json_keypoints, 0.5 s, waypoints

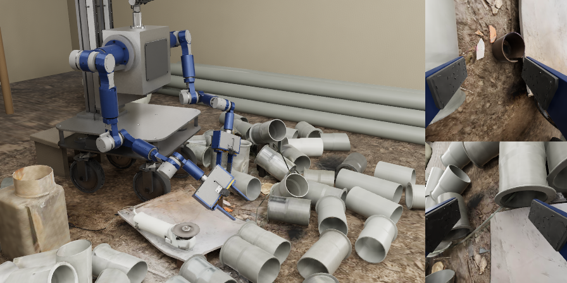R 581 -316 156, 76 13 -63, -34 -75 -57, 86. L 403 19 151, 6 -50 -87, -41 -80 43, 68. Camera 999 -1733 967, -33 88 -34, 94 35 0
{"right": {"points": [489.5, -332.1, 232.1, 599.1, -276.6, 186.2, 563.3, -355.9, 126.4]}, "left": {"points": [395.6, 78.9, 255.2, 385.0, -16.2, 170.4, 420.7, 54.4, 132.3]}}

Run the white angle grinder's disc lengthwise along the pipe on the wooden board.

{"right": {"points": [488.6, -330.8, 229.8, 597.8, -274.7, 183.5, 562.0, -354.5, 123.7]}, "left": {"points": [374.0, 133.2, 268.0, 371.1, 34.5, 189.9, 402.2, 92.6, 152.2]}}
